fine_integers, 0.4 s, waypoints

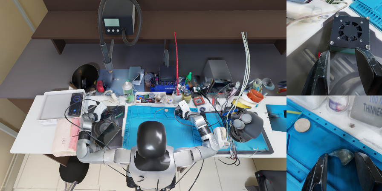R 350 -179 13, 61 41 -68, 55 -83 -1, 32. L 310 271 53, 58 -54 -61, -69 -72 -3, 29. Camera -198 23 982, 57 3 -82, 2 -100 -2
34965,-17930,1289,-25621,-7642,-11195,3249,30968,27137,5280,23811,-9783,11874,2923

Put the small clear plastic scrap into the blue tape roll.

34964,-17929,1289,-25643,-7674,-11247,2378,31987,19821,5526,22475,-13334,11728,2970
